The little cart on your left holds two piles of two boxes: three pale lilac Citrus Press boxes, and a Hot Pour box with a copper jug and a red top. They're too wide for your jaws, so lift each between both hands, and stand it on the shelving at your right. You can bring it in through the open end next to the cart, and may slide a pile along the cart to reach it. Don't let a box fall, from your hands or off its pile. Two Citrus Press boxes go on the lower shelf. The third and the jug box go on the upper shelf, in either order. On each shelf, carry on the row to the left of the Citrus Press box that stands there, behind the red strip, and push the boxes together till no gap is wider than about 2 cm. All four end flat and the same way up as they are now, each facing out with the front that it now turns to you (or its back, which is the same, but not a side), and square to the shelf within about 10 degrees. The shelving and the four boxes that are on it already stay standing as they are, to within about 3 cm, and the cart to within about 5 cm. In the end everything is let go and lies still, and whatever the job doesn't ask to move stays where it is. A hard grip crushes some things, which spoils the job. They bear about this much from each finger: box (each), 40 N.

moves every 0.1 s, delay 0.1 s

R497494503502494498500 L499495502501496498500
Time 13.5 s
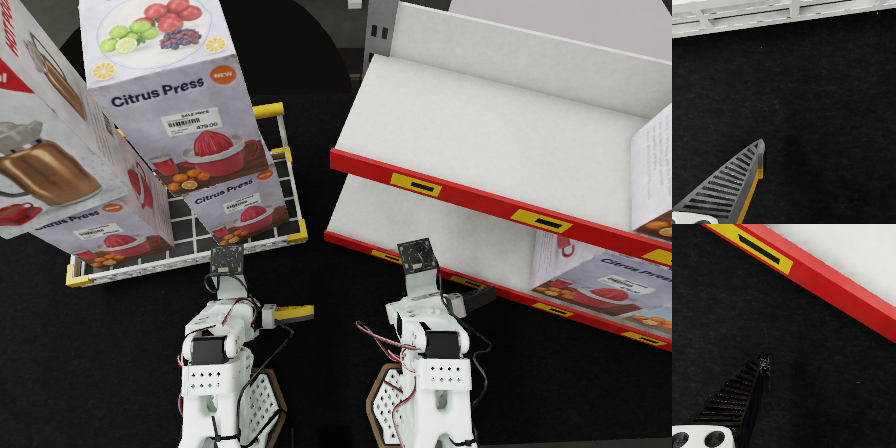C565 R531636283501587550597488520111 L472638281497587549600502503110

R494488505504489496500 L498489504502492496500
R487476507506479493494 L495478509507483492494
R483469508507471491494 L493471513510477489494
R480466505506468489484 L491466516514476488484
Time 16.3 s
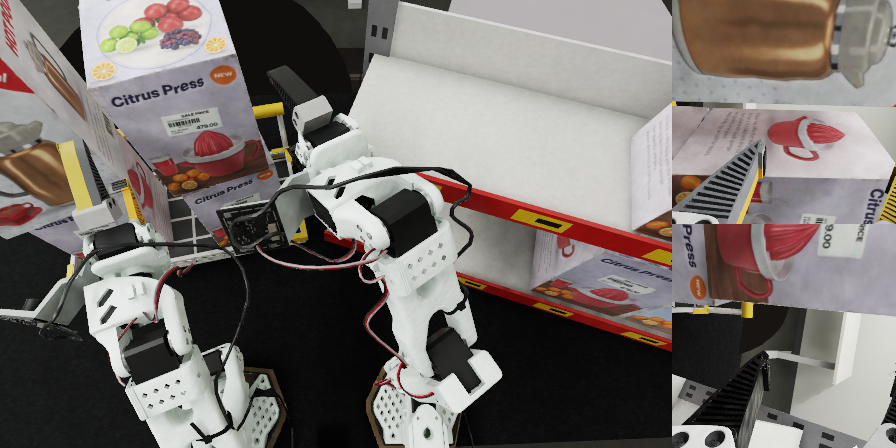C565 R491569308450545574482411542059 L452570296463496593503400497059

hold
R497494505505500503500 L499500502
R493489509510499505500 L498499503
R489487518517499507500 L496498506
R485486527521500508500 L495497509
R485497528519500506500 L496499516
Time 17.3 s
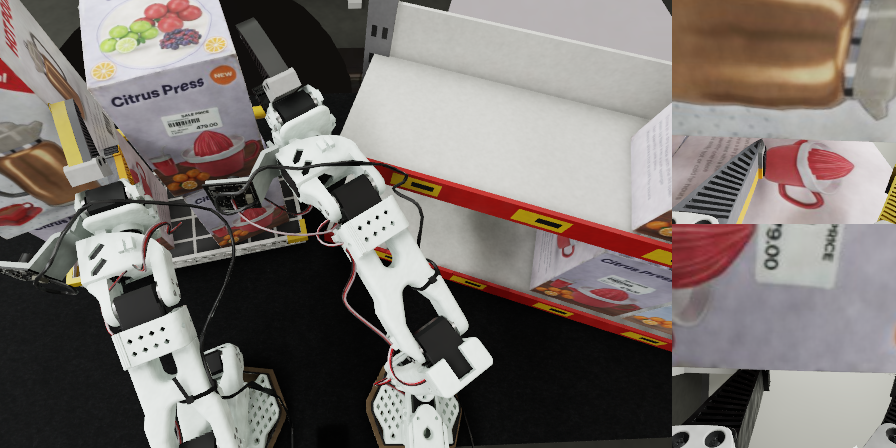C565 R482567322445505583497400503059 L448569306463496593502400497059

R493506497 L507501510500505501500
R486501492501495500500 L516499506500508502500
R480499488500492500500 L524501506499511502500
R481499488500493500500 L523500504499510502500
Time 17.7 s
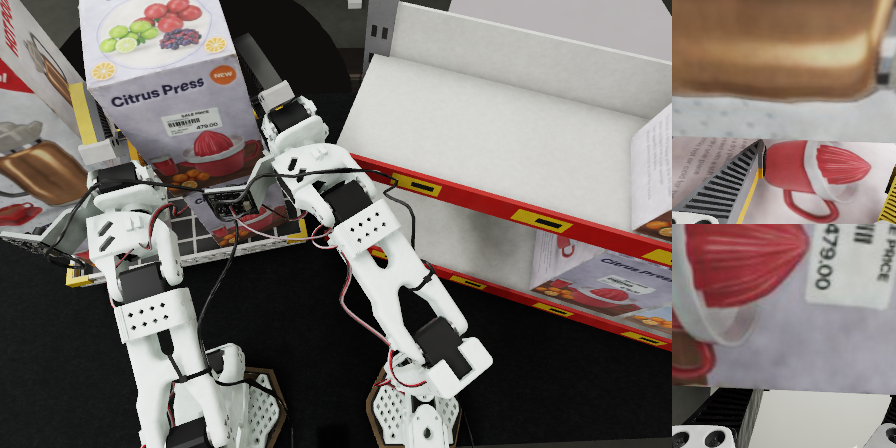C565 R480569322443505582497400503059 L450570311469496595502400497059

R482499488500493500500 L522500504499510502500
R483498488501493500500 L519499504500509502500
R484497488501493500500 L516498503500507502500
R484491488502493501500 L515493502502507503500
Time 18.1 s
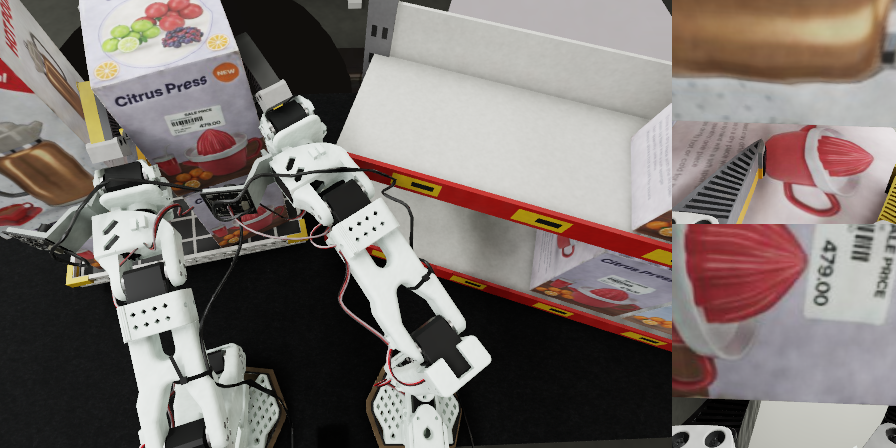C565 R480569322443504582497400503059 L452570311471496596502400497059

R484485487505493502500 L515486502504507503500
R485478486507493503500 L516479501506507504500
R485475486507493503500 L516473500508507505500
R490469487507495503500 L520470503507509504500
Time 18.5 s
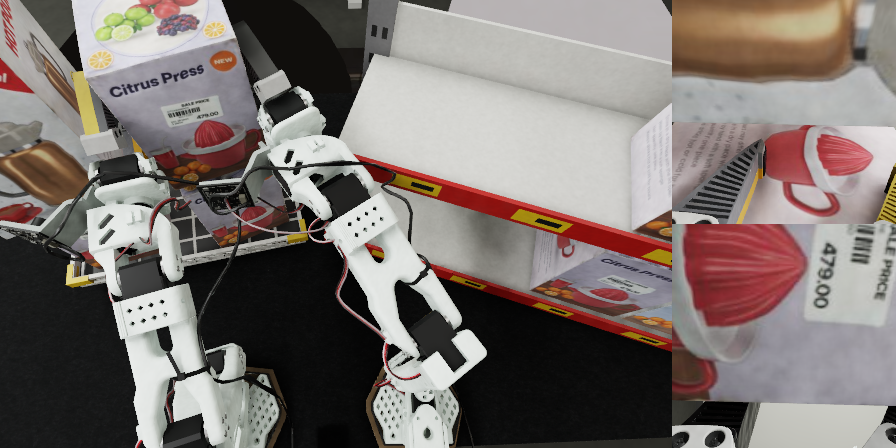C565 R479565323443501583498400500059 L452566311471493596504400494059

R496468489506497503500 L525468506506511504500
R503468491506499502500 L532467507506514505500
R507471493506501502500 L534470508506515504500
R509478494506502502500 L535477509506515504500
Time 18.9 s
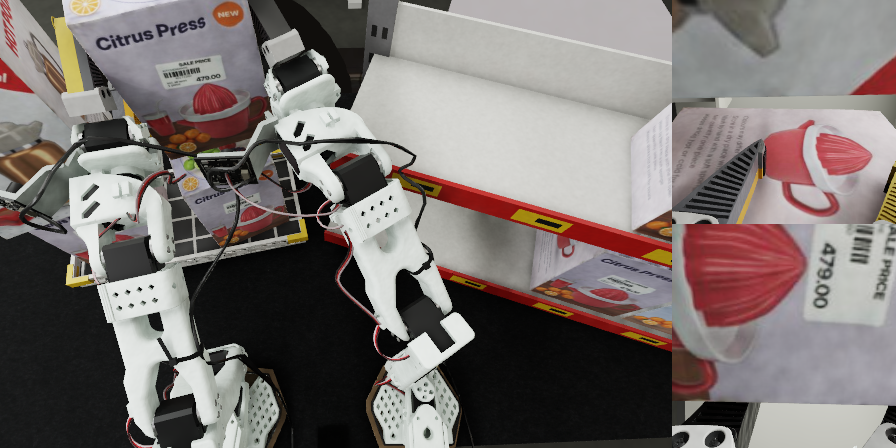C565 R485554323448494585501400493059 L457555314479485597506401486059

R510484495505502502500 L535484508505515504500
R506490495503501501500 L532490507503513503500
R504490494504500500500 L528491504504511503500
R497492492503498500500 L522493500503509503500
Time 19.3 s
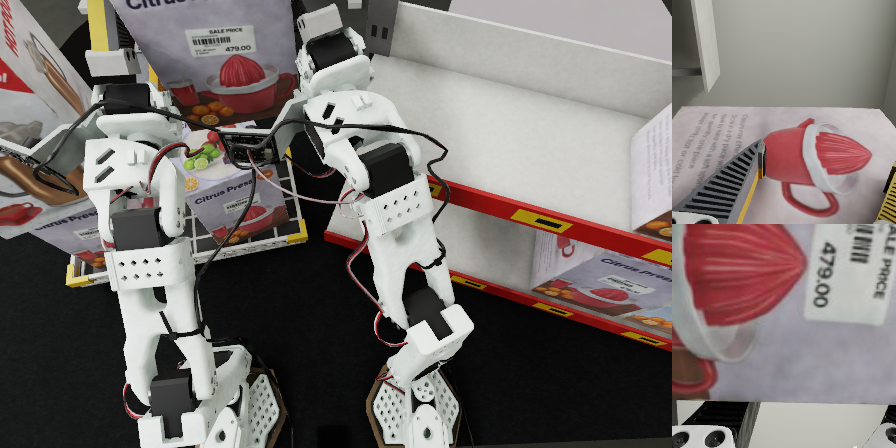C565 R492550325456490589501401490059 L464551318490482598506402483059

R492494490503496500500 L518494498502507502500
R489494490502495501500 L515495497502506502500
R488495491502495500500 L515496498502506502500
R488496491502495500500 L515496498502506502500
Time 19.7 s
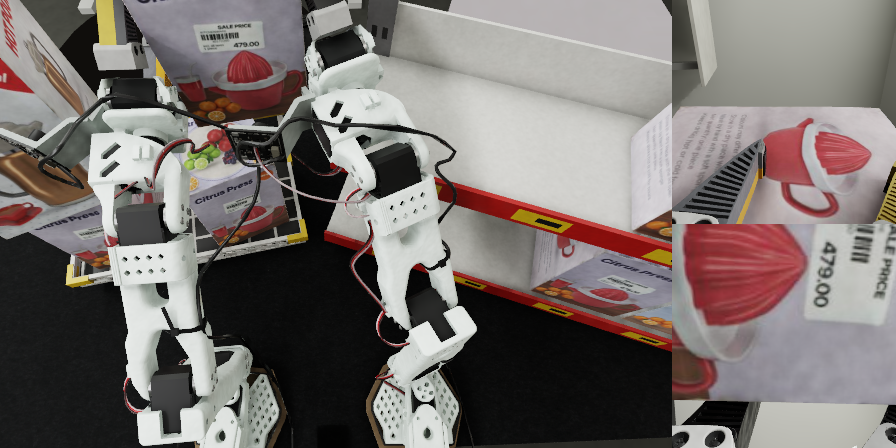C565 R494549325457490590501401489058 L465550318492481598506402482058

R488496491502495500500 L515497498501506502500
R490496492502496500500 L513497498501505502500
R490498494501496500500 L511499499501504501500
R490499495500496500500 L511499499501504501500
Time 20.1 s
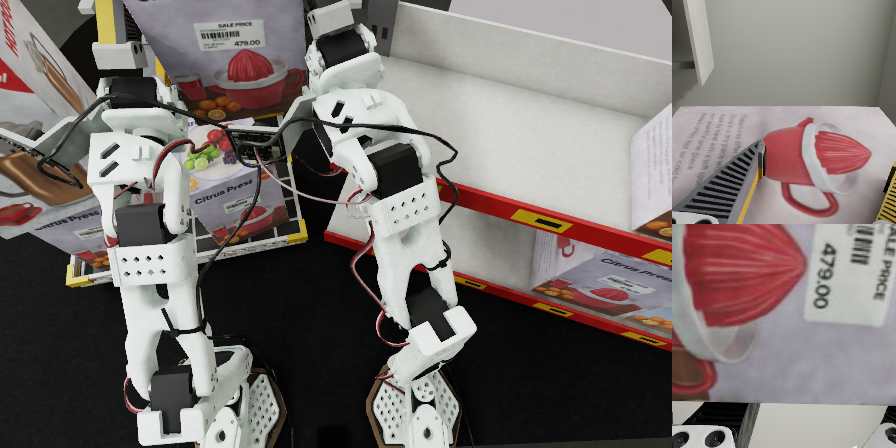C565 R494548324458489590501401488058 L466549318493480598507402480058

R490499494501496500500 L511499500500504501500
R490499494501496500500 L510500500500504501500
R490499495500496500500 L510500500500504501500
R489500495500496500500 L510500500500504501500
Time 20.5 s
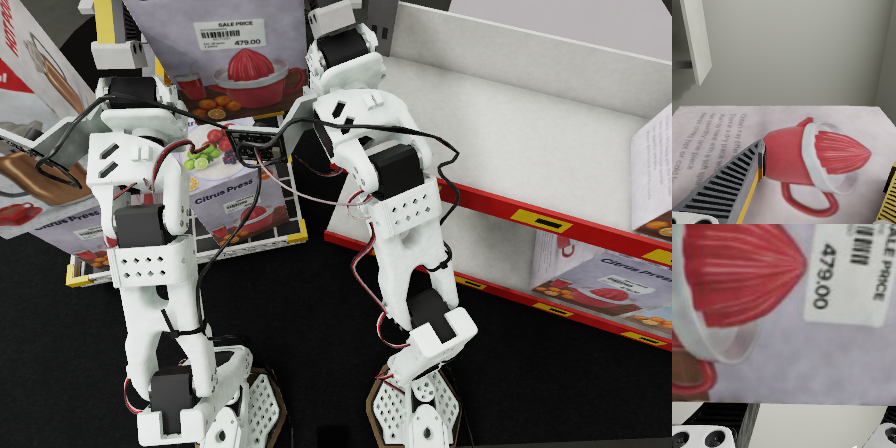C565 R494548324458488590502401487058 L466548318493479597507402479058

R490499494501496500500 L510501500500504501500
R490501496500496499500 L510500500500504501500
R490500495500496500500 L510501501500504501500
R490500495500496500500 L510501501500504501500
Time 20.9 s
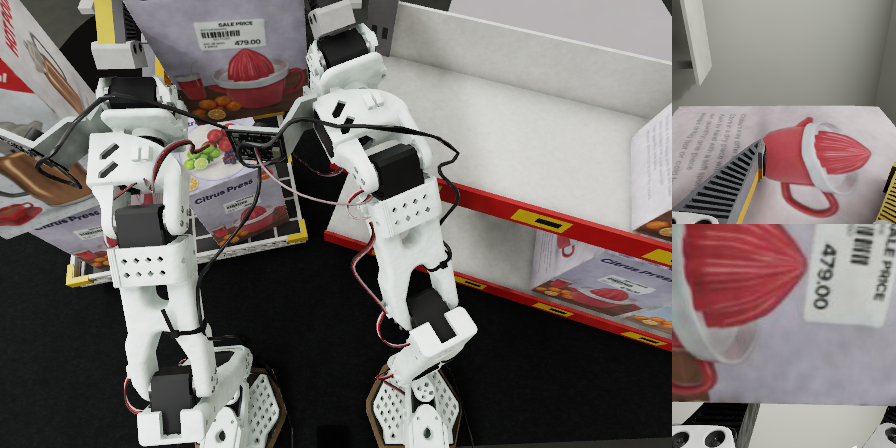C565 R494548324458488590502401487058 L466548318493479598507402479058

R490500495500496500500 L510501501500504501500
R497501494499498499500 L516502502498507501500
R504502493497500498500 L523503502496510500500
R518503491495504498500 L536503503494515500500
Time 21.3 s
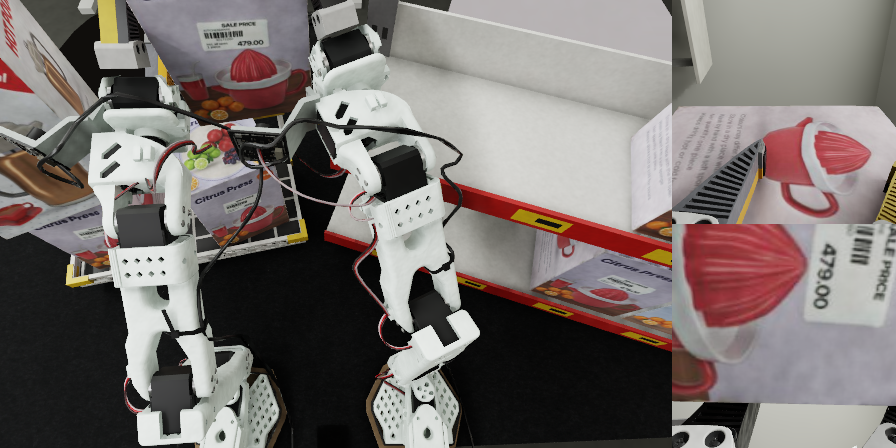C565 R496548324459489590501401488058 L467548318495480598507402480058

R527505489493508497500 L545504504493519500500
R532505489492510498500 L551506505493521500500
R532505489493511499500 L552506504493520500500
R531504489496511500500 L551505501495520501500
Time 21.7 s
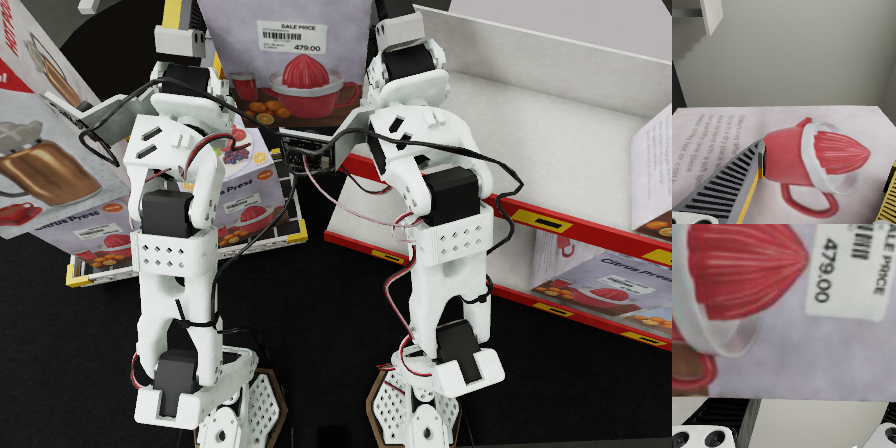C565 R510549320473497596498400496058 L481549320514487598503401487058

R529504489498511500500 L549505497498518501500
R530505488498512500500 L550505493499519501500
R534504486499514501500 L553504490499520501500
R534503485499515501500 L552503486500520501500
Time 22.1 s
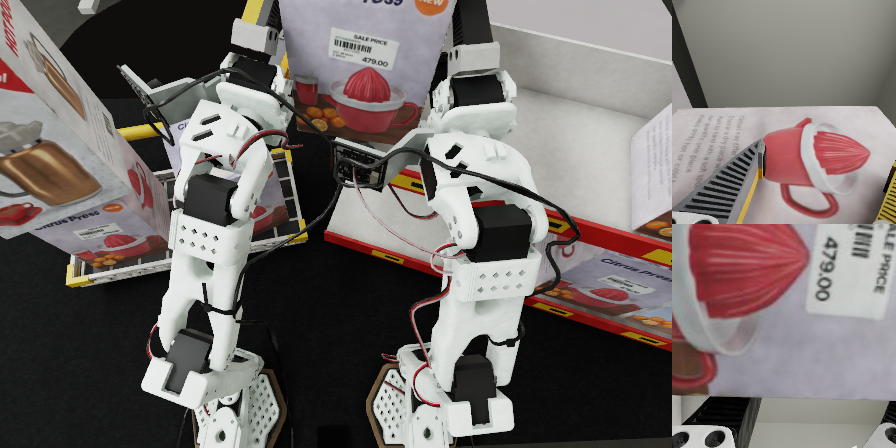C565 R525550314493499600497400499058 L496551320534491594502401490058

R533503485499515501500 L550503484501519502500
R527503488499513501500 L543504485500516502500
R522504491499511502500 L537504486500514502500
R512506495499506501500 L527505488500510502500
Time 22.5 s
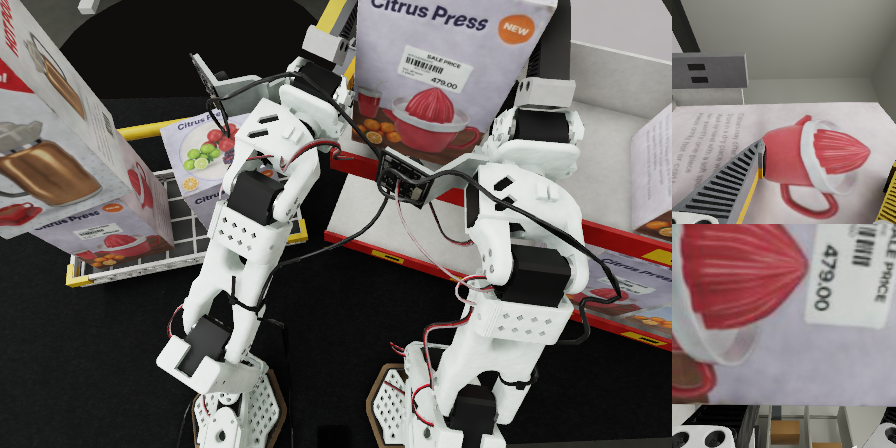C565 R538551308514499599498400500058 L510551318550491586500401490058

R505508499498502501500 L519506490500507502500
R501509502497500501500 L513509493498505502500
R500510502497500501500 L511512494497504502500
R502507501498501501500 L508508495498503502500
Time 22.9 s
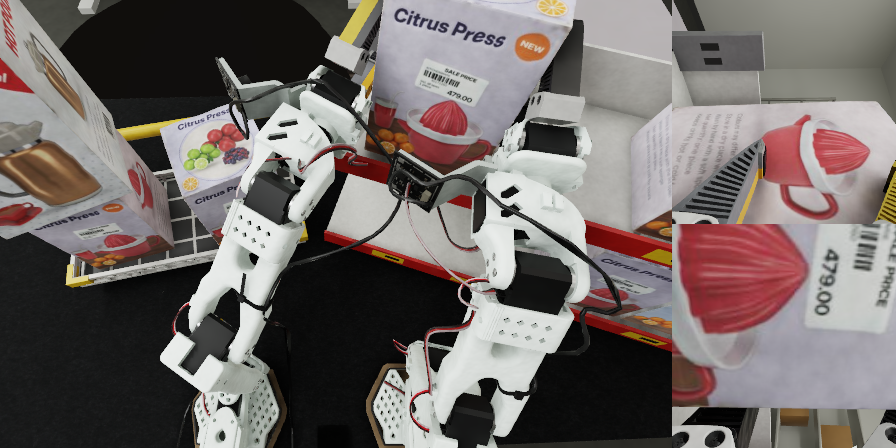C565 R541554307519503598500400503058 L513555318553495585502400492058

R504507501498502501500 L506506496498503501500
R511505499498505501500 L499505501498499501500
R518504498498509501500 L492504505499497501500
R516503493499509501500 L491504508498496500500
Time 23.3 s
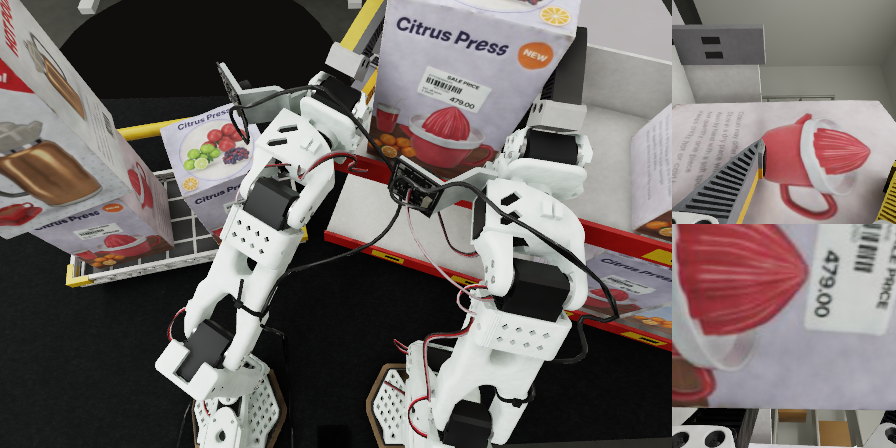C565 R542554306522502598499400502058 L514555317554494584502400492058

R513501489500508502500 L490505509497495500500
R503494470506506502500 L489505512494495497500
R495488452511504501500 L489506515491494496500
R490487451514502502500 L490506514492495497500
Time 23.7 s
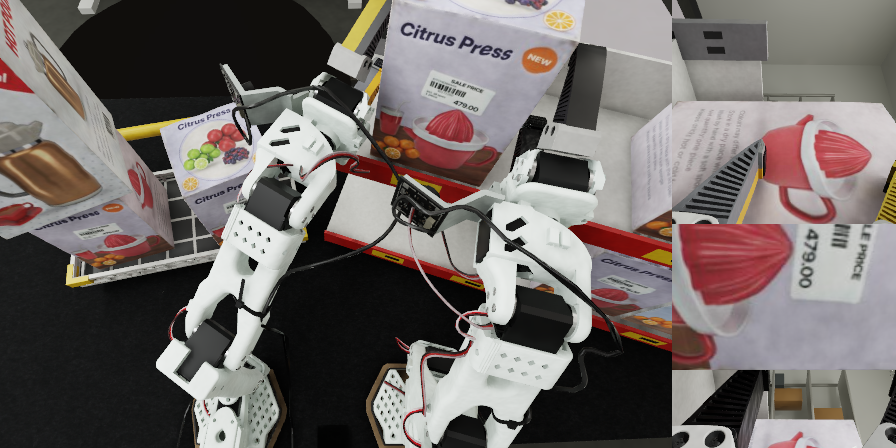C565 R542552299525496597499400496058 L514555317554496584500400495058

R489491460514499503500 L490505512494495497500
R494497477508499502500 L496504508496497498500
R499501490 L502504505498500500500
R503504499498502502500 L512504501498503501500
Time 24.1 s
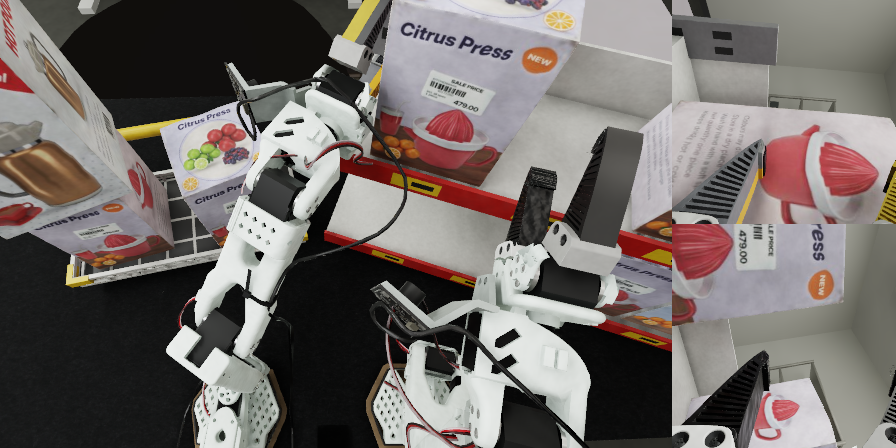C565 R538548284523479595500402479058 L515556319554498584497400500058

R503503500 L522504497498507502500
R503502500 L527504493500509501500
R503502500 L526505494502508500500
R504503501 L526505494505508500500
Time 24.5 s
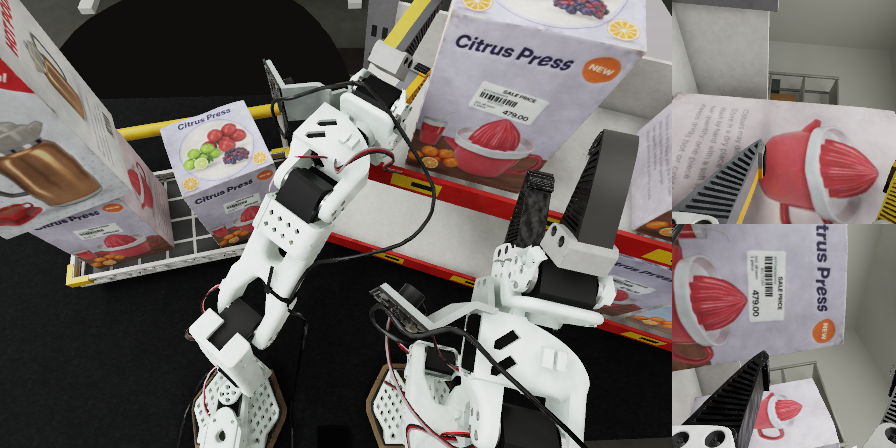C565 R537549284523480595500402480058 L524556315563497578496400500058

R504503501499502502500 L527505494507507501500
R503501500 L527504493510507500500
R502501500 L527504493512507498500
L522504494511505498500
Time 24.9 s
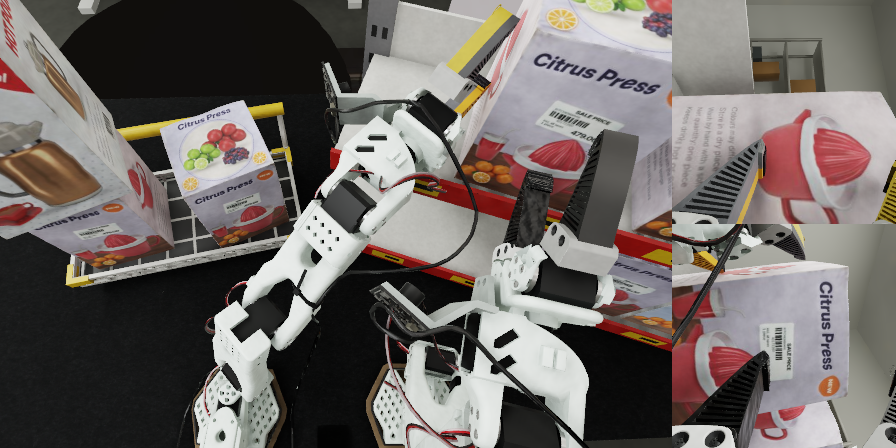C565 R538549284523481595502402480058 L537555310573484567492401485058

L518507497509503500500
L513507500507501500500
L511508501506500501500
L506507504503499501500
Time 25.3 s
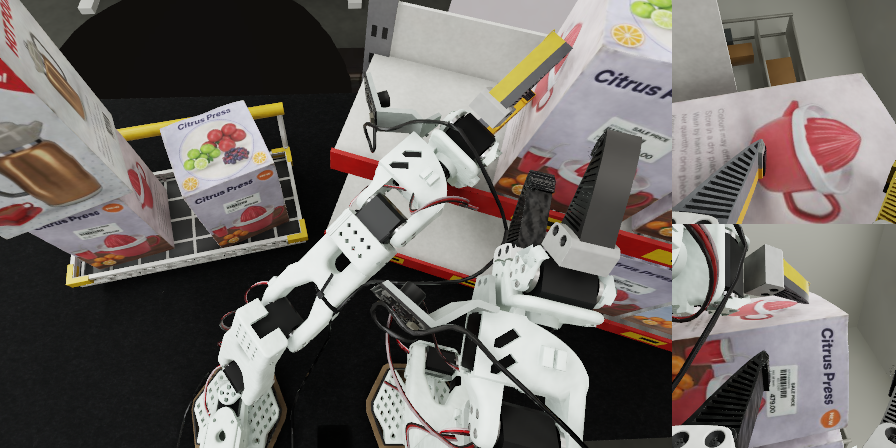C565 R538549284524481595502402480058 L544555306576473559488405471058

L501506506
L488506513492496503500
L477505518485493505500
L480504517488494504500
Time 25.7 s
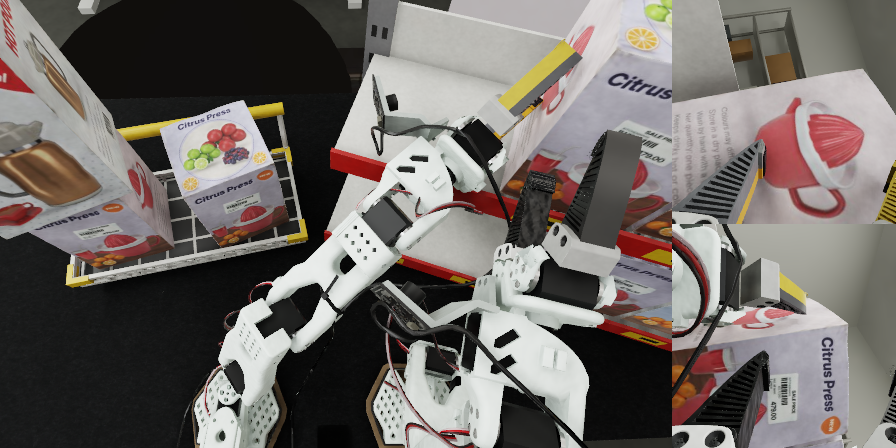C565 R538549284524481595502402480058 L545556306577476559490404474058

L486501515496494500500
L491501511499496499500
L491502512498496500500
L491502511498496500500
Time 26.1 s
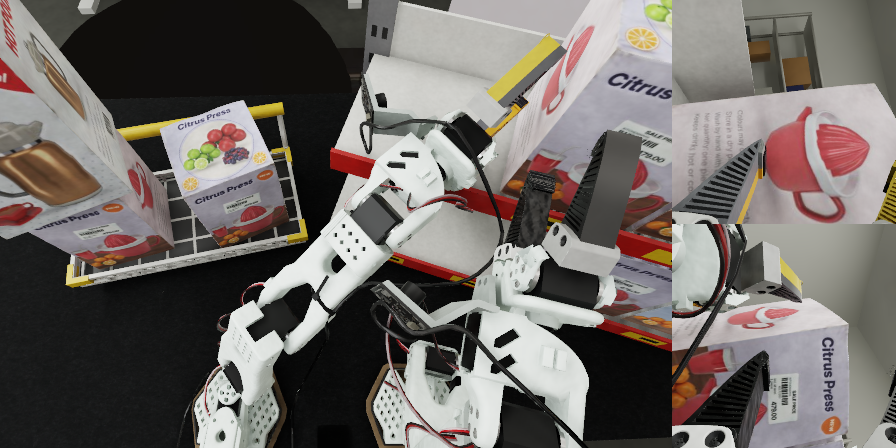C565 R538549284524481595502402480058 L543557306577481561493402480058

L491503512498496500500
L494502508
L496501505
L498500503
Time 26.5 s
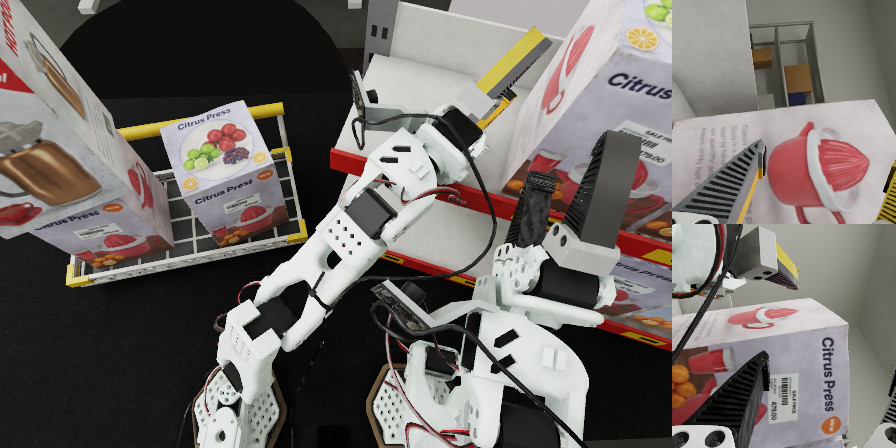C565 R538549284524481595502402480058 L541557309575482564493402481058

hold
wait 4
R494505503498495499500 L489500501497498503500
R488510507496490499500 L479501502493495506500
R476519512494481498500 L458503500489491509500
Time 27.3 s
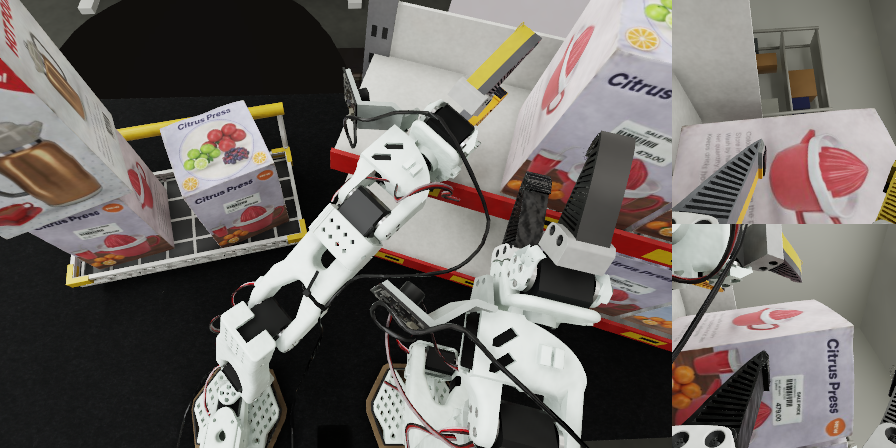C565 R537551285521483596503402482058 L538557310573486566496401484058

R467524514493475497500 L445507499486487510500
R462527514493473495500 L438509495487485507500
R461527513494474494500 L438514492487483506500
R459529512494475494500 L439519490488482504500
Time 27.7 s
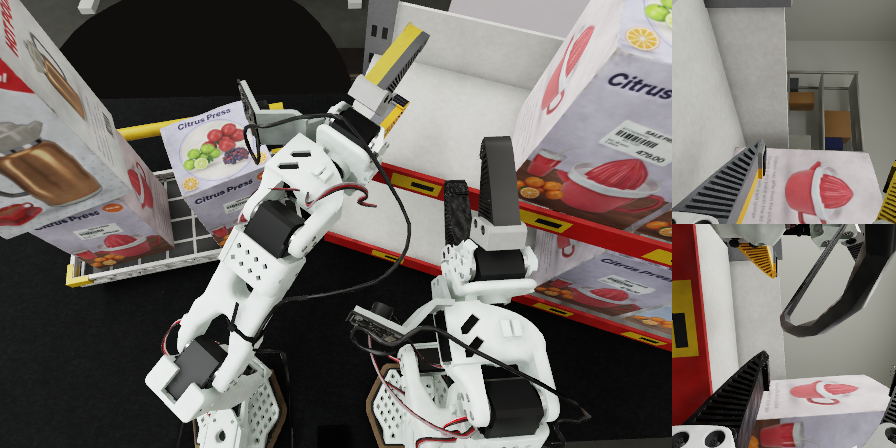C565 R525561291489495599503400495058 L515559309560507580509400503058

R457531512493476494500 L441522489489480503500
R457532513494478493500 L444529487489479501500
R457533514495480493500 L445533486489477500500
R459537516495484493500 L449538485489476499500
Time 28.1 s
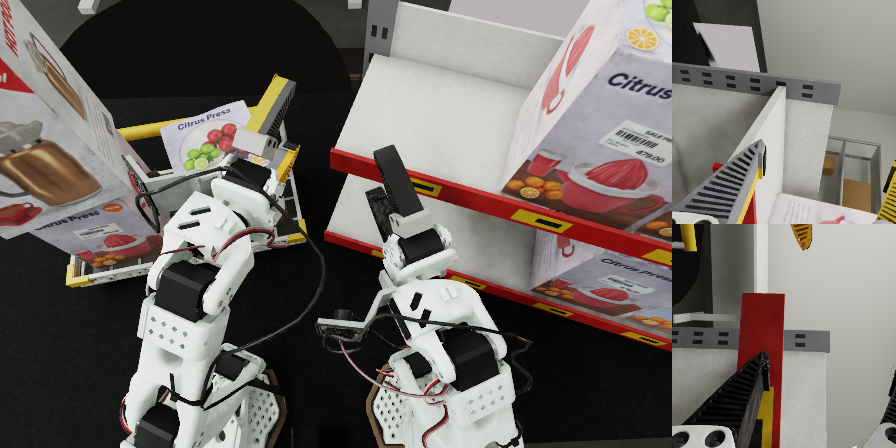C565 R508573297459504591496400503058 L491569304534522592508403521058

R461539517496487494500 L451540484490475499500
R468543518496491495500 L454543484490475498500
R474545519495494496500 L457545485490474497500
R482546518495498498500 L463547487490476497500
